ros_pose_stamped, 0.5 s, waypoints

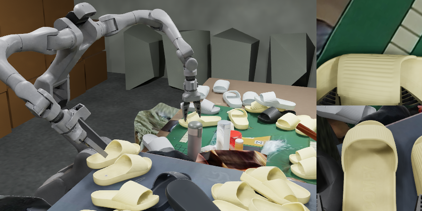R 307 -445 178, 32 55 -77, 87 -50 0, 119. L 505 333 50, 6 3 -100, 86 51 7, 75. Camera 1026 -1664 879, -32 88 -34, 94 34 0
right_pose: {position: {x: 0.3069, y: -0.4445, z: 0.1778}, orientation: {x: -0.814, y: -0.472, z: -0.294, w: 0.170}}
right_gripper: {position: 0.1185}
left_pose: {position: {x: 0.5052, y: 0.3326, z: 0.0502}, orientation: {x: 0.496, y: 0.868, z: 0.029, w: 0.020}}
left_gripper: {position: 0.0746}

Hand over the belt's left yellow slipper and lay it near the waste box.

right_pose: {position: {x: 0.3069, y: -0.4446, z: 0.1780}, orientation: {x: -0.814, y: -0.471, z: -0.294, w: 0.170}}
left_pose: {position: {x: 0.5043, y: 0.3355, z: 0.1239}, orientation: {x: 0.496, y: 0.868, z: 0.032, w: 0.018}}
left_gripper: {position: 0.0675}
